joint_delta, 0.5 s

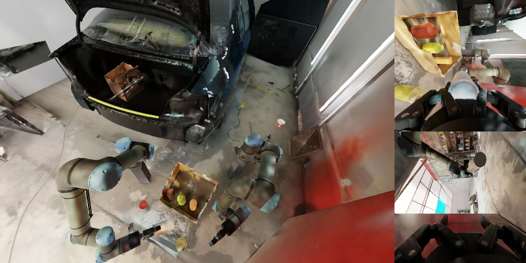R joints -126 -16 97 -269 -113 -89, -583 -89 487, -51 85 12, -10 7 -99, 87. L joints 257 -45 102 -86 -35 -67, -486 222 433, 32 -91 -26, 10 -24 96, 66. Camera -578 33 1508, 63 -8 -77, -7 -100 4

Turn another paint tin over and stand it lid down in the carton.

R500500500500500500501 L476460508629587488460
